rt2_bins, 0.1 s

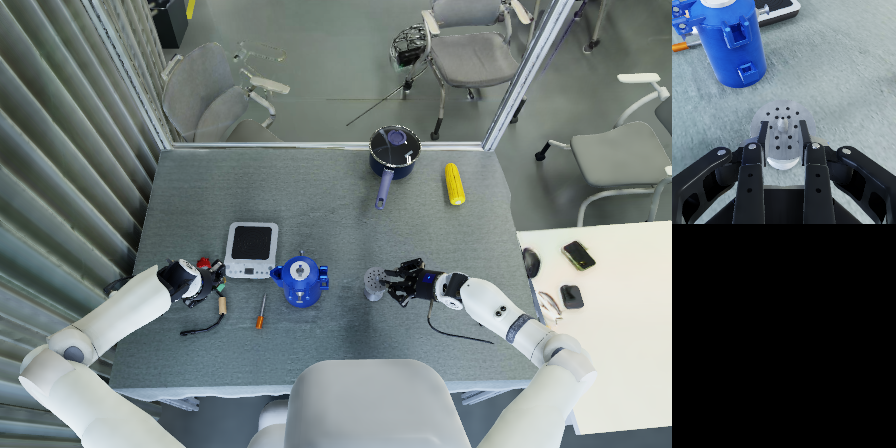R 459 -147 140, 40 69 -61, 87 -50 0, 29. L 447 296 157, 33 -13 -93, -69 64 -34, 20. Camera 45 15 1211, 48 -3 -88, -3 -100 1

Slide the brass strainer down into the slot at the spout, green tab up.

0 128 128 128 128 128 128 172 130 121 131 124 132 132 255
